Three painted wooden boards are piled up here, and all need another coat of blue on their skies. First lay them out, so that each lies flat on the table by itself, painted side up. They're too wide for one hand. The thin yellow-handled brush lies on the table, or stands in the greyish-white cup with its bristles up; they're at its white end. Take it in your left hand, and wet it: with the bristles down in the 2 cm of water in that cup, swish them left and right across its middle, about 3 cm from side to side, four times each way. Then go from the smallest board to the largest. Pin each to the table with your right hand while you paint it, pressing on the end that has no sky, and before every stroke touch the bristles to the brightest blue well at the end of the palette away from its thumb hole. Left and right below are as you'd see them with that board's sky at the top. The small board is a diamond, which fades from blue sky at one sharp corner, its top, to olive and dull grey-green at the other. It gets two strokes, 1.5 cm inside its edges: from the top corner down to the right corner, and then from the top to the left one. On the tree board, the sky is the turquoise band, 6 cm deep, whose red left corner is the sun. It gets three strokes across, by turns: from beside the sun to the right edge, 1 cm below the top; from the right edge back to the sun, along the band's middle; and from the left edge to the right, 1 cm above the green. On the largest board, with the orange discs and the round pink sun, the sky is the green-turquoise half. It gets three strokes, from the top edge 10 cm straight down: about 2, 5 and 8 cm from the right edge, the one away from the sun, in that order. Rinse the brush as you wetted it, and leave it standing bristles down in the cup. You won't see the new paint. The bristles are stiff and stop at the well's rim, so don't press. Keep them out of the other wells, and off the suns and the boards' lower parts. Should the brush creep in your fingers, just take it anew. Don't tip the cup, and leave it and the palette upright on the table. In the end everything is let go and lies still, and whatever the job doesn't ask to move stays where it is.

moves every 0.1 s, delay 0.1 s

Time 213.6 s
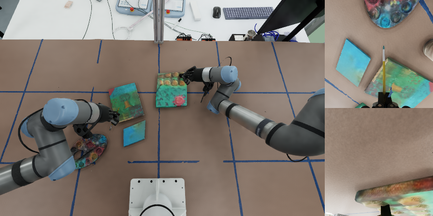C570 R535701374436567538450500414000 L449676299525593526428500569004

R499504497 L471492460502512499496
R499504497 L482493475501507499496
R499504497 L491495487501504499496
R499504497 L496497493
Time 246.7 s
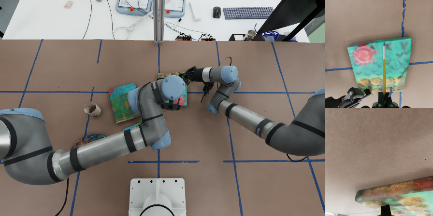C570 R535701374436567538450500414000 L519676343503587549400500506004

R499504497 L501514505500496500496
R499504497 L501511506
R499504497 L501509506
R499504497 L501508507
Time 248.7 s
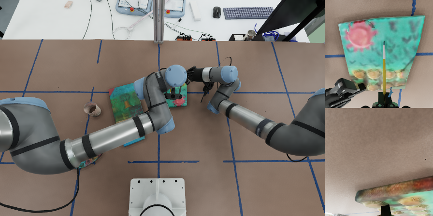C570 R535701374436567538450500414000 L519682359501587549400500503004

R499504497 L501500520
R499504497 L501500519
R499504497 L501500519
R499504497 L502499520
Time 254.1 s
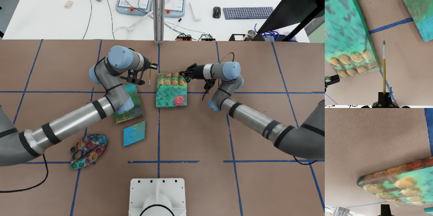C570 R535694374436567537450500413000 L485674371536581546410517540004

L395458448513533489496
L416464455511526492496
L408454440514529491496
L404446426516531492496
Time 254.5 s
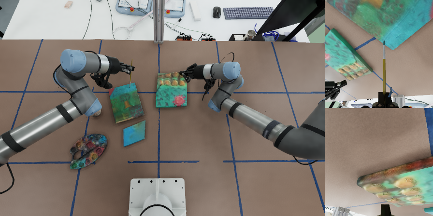C570 R535694374436567537450500413000 L463666361553573543424519562004

L424455438513525494496
L420449426515527494496
L421446418517528494496
L438456433514522496496
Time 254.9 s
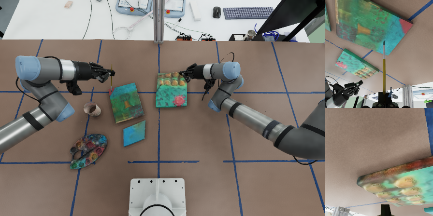C570 R534694374436567537450500413000 L443654345566565538441514579004

L438454428515522496496
L444456429514521497496
L450460433513519497496
L460467445511515498496
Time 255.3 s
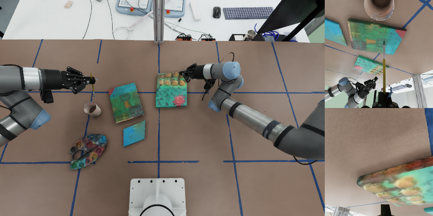C570 R534694374436567537450500413000 L429643328575558532457505590004

L473478461507510498496
L484487476504506499496
L492493487502503499496
L496497493
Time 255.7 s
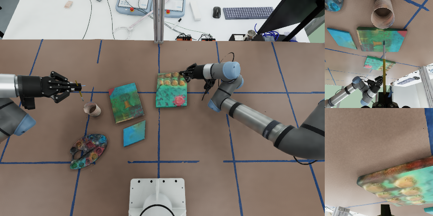C570 R534694374436567537450500413000 L423638319578556529465500594004

L498498496
L498499498
L499499498
hold
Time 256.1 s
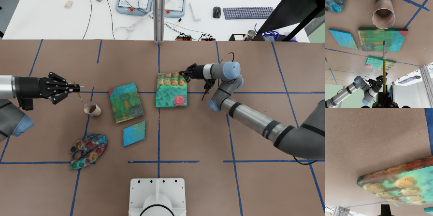C570 R534694374436567537450500413000 L422638318578555529465500594004

hold
hold
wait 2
R501499501500500500514 L500507501
R501499501500500500511 L500513501
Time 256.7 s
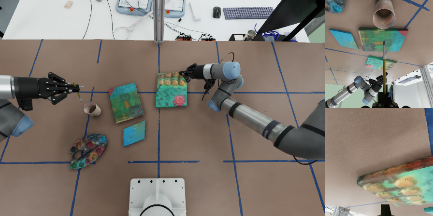C570 R534694374436567537450500413000 L422637318578555529465500594004

R502498501500500500511 L500519501
R503497502500500500510 L500522500
R504497502 L500524500
R505497502 L500525500
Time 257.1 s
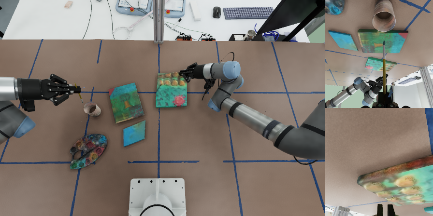C570 R534693374436567537450500413011 L422642318578555529465500594004

R506498501 L500526500
R505498501 L500522500
R505498501500500500511 L499522500
R505498501500500500511 L498522500
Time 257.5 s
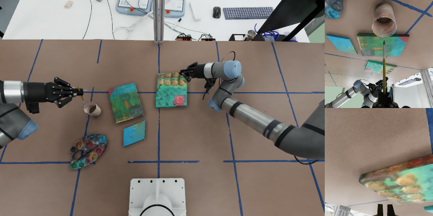C570 R535692374436567537450500413011 L422647318578555529465500594004

R505498501500500500511 L498524500
R506498501500500500511 L497525500501500499496
R506498501 L497525500
R506497502 L497525499
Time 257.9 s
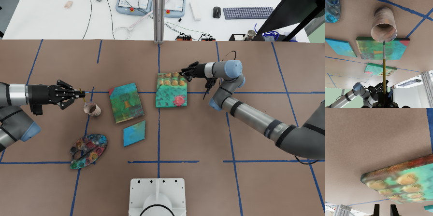C570 R536692375436567537450500413021 L421653318578555529465500594004

R506497502 L497525499501500498496
R505498501 L498522499
R505498501500500500511 L497522499
R505498501500500500511 L497522499
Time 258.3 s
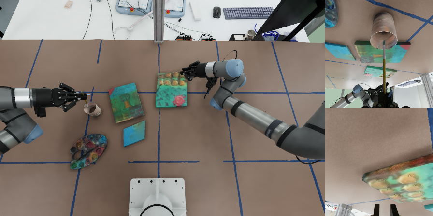C570 R537691375436567537450500413021 L420658318579554530465500594004

R506498501500500500511 L496523499501500498496
R506498501500500500510 L495524499
R506498501 L495524499501500497496
R506498501 L495525499
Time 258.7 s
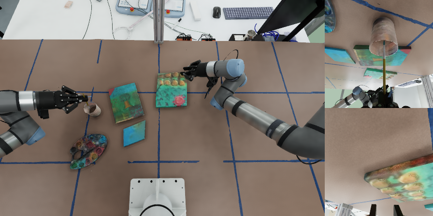C570 R538690375435567537450500413033 L419664318580552530465500594004

R506498502 L495525499
R505498501 L496521499501500498496
R506497502500500499511 L499521499501500502496
R507496502500500499511 L502521500501500506496
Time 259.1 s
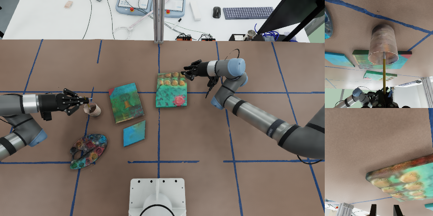C570 R538690376435567537450500413032 L418669317581551530465500594004

R507496502500500499511 L504521500500501510496
R508496502500500500511 L505521500500500512496
R507497502 L505517499500501511496
R508496502500500500512 L504511499500500501496
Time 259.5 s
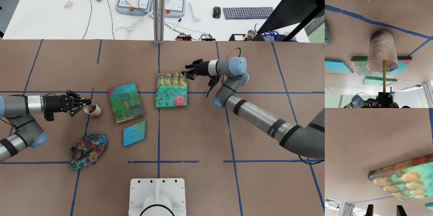C570 R540688376436567537450500413043 L419674318576557530465497594004

R509494503500500500512 L503507499500500492496
R509494503500500500511 L502503500500500487496
R510494503500500500522 L501501500500500483496
R510494503500500500511 L501500500500500482496
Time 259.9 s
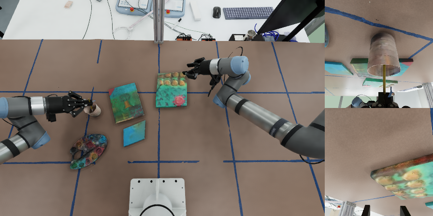C570 R541687377436567537450500413055 L420675317579552530465498594004

R510494503500500500511 L501499499500500482496
R509495502499500500511 L501499499500500484496
R508495502499500500511 L501499499500500488496
R507496502499500500511 L500500499500501492496
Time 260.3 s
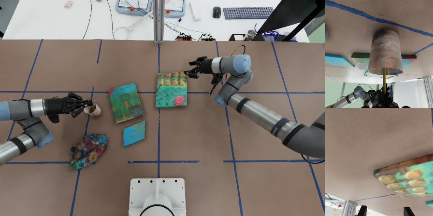C570 R543685377435567537450500413065 L420675317586541531465503594004

R507496502500500500511 L500500499500501496496
R507496502500500500511
R507497502
R506497501
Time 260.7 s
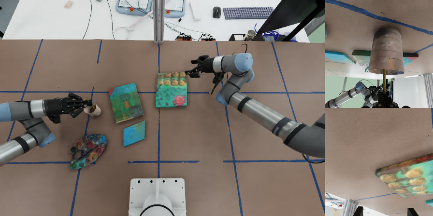C570 R544684378435567537450500413076 L420675317588538530466504594004

R506498501500500499511
R505498501500500499511
R505498501500500499511
R505498501500500500510
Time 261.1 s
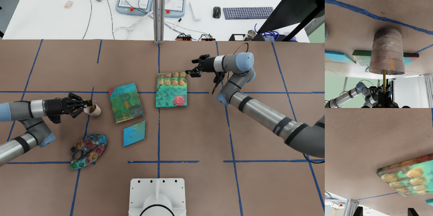C570 R545684378436567537450500413086 L420675317588538530466504594004

R505498501
R505498501
R505498501
R506498501
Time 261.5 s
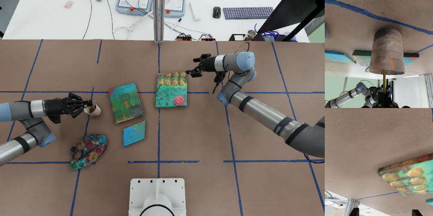C570 R545683379435567537451500413087 L420675317588538530466504594004

R506498501
R505498501 L500501501500499508496
R504499501 L499501501500499516496
R503500500 L499502500500500523496
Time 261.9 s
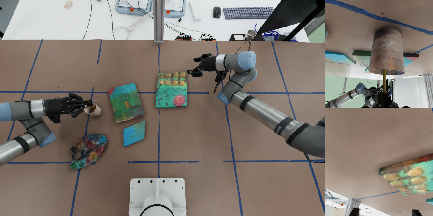C570 R546682379435567537451500413087 L420675317586540530466503594004

R502500500 L498502500500500528496
L498501499500500523496
L498500499500500516496
L499500499500500509496
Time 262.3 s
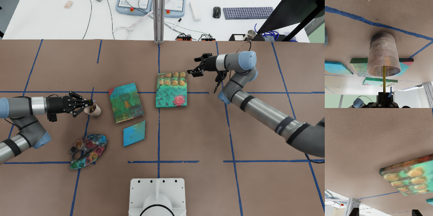C570 R547682379435567537450500413087 L420676318576557530465496594004

L499500499500500505496
L500500499500500494496
L501499499499500485496
L501499499499500477496
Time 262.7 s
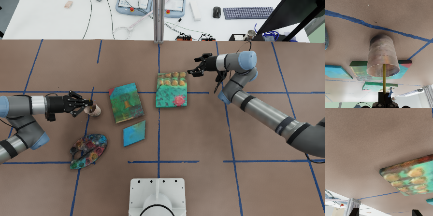C570 R547682379435567537450500413087 L419676317576558531465496594004

L502499499499500471496
L501499499500500476496
L500499499500501483496
L500499498500501490496
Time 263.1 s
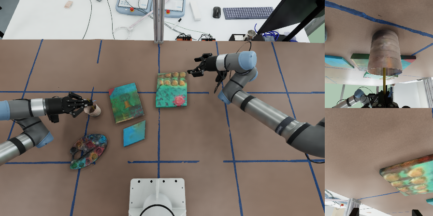C570 R547682379435567537450500413087 L420675318586541531465503594004

L500499499500501495496
L500500499500500505496
L500501499500500514496
L500502499500500523496
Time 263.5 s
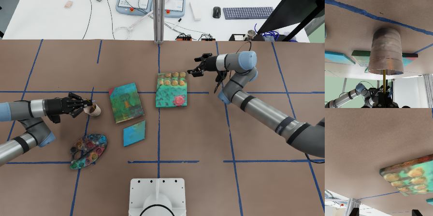C570 R547682379435567537450500413087 L420675317586540530466503594004

L498502499500500528496
L498501499500500523496
L498500499499500516496
L498500499499500509496
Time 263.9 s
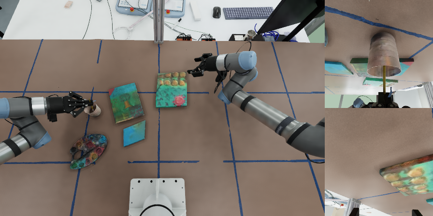C570 R547682379435567537450500413087 L420676317576557530466496594004

L499499499499500505496
L500499500500500494496
L500498500500500485496
L500498500500500477496
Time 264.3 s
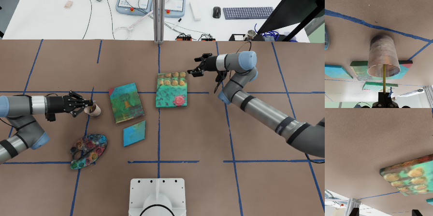C570 R547682379435567537450500413087 L420676317576558530466496594004

L501498499500500472496
L501499499500500477496
L501499498500500483496
L500499498500500490496
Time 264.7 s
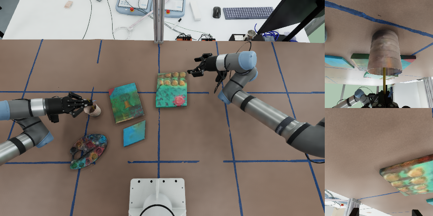C570 R547682379435567537450500413087 L420675318586541531465503594004

L500499499500500495496
L500500499500500505496
L500501499500500515496
L500502499500500523496
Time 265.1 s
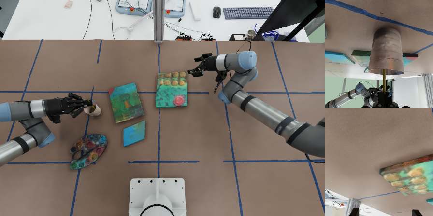C570 R547682379435567537450500413087 L420675317586540531465503594004

L498502500500500528496
L498501500499500523496
L498500499499500516496
L498499499499500509496
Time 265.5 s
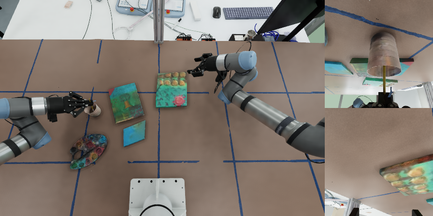C570 R547682379435567537450500413087 L420676318577555531465497594004

L498499499500500505496
L499499499500500494496
L500499500500500485496
L500498500500500477496
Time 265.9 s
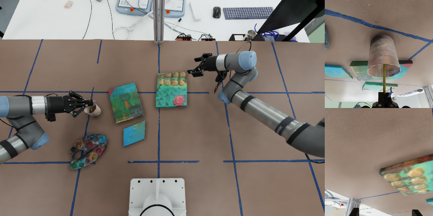C570 R547682379435567537450500413087 L420676317576558531465496594004

L501498500500501472496
L501498499500501477496
L500498498500501483496
L500499498500500490496
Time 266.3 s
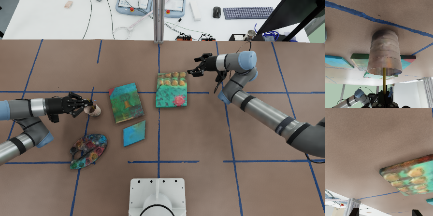C570 R547682379435567537450500413087 L420675318586541530465503594004

L500499498500500495496
L500501499500500505496
L500501499500500515496
L500502500500500523496
